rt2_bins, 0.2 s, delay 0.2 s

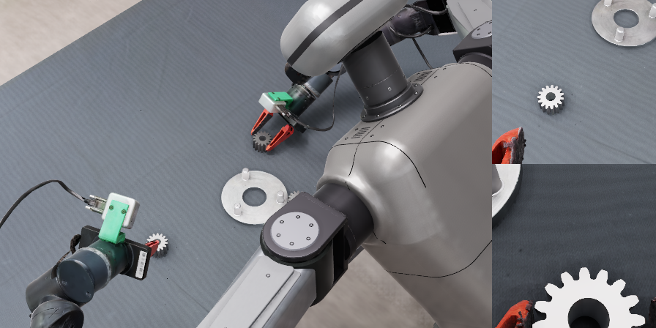R 406 -152 19, 16 81 -57, 98 -20 0, 47. L 270 307 273, 30 -74 -61, -93 -38 0, 61. Camera -291 652 1247, 43 -46 -78, -73 -68 0

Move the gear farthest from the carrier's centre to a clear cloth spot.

0 128 128 128 128 129 127 255 128 128 128 128 128 128 96
